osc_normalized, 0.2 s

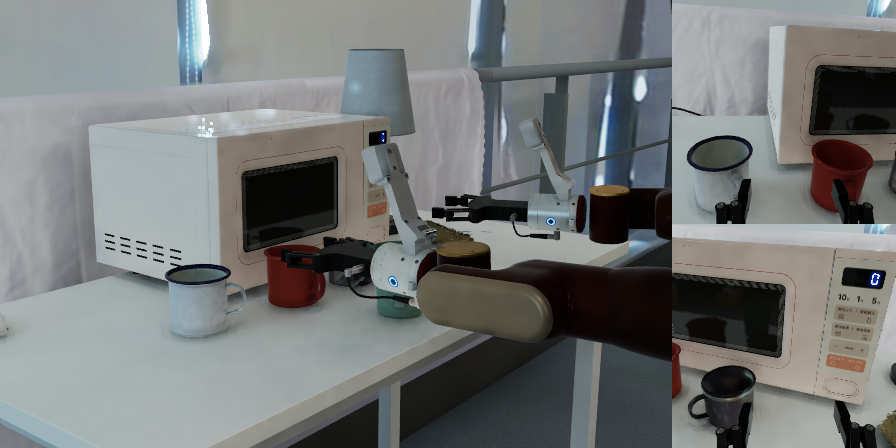R 519 -137 124, 97 26 -3, 26 -96 8, 72. L 510 230 123, 99 -14 -4, -14 -99 4, 72. Camera -225 1095 407, 61 -76 -21, -78 -62 0

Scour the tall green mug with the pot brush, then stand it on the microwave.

[0.000, -0.036, -0.002, 0.000, 0.000, 0.000, -1.00, -0.030, -0.015, -0.003, 0.009, 0.007, -0.025, -0.11]
